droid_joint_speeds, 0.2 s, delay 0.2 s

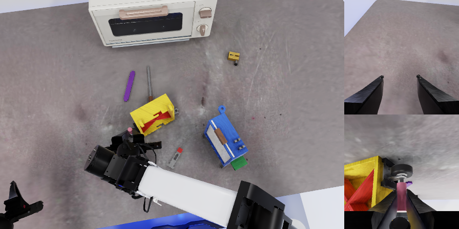R joints 60 132 102 -29 43 -130, 374 101 55, 76 -3 -65, 4 100 0, 11. L joints 15 30 31 -30 0 0, 237 363 192, 85 22 -48, 25 -97 0, 40. Camera 153 10 764, 34 -4 -94, -14 -99 0

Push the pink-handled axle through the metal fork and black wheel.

[0.00, 0.11, 0.25, -0.27, 0.08, 0.18, 1.00, 0.00, 0.00, 0.00, 0.00, 0.00, 0.00, 0.54]
